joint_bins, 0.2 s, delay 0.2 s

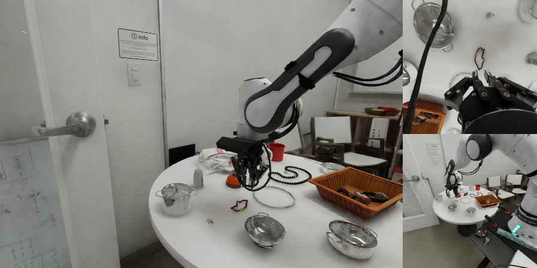R joints 22 56 -20 -86 22 138 88, 699 61 72, 0 -3 -100, 100 -7 1, 21. Camera 430 639 403, 61 -75 -25, -78 -63 1

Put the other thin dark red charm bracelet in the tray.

128 130 128 131 128 127 129 65
